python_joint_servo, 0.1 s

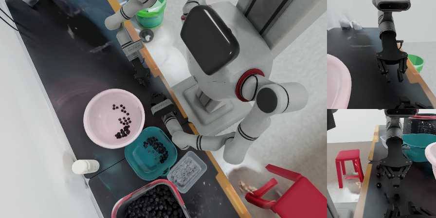R joints 17 92 -114 -35 -60 -85 47, 220 -172 50, -1 87 -50, 100 1 0, 23. L joints -24 -116 129 57 72 50 -75, 216 -100 49, -6 -88 -47, -100 7 1, 0. Camera 346 219 1046, -13 -22 -97, -86 50 0
right.servo_j([0.289, 1.600, -1.998, -0.610, -1.049, -1.476, 0.819])
right.gripper.move(0.023)
left.servo_j([-0.416, -2.030, 2.244, 1.002, 1.265, 0.868, -1.313])
left.gripper.move(0.000)

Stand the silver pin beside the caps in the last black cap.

right.gripper.move(0.022)
left.servo_j([-0.443, -2.063, 2.244, 0.963, 1.271, 0.851, -1.309])
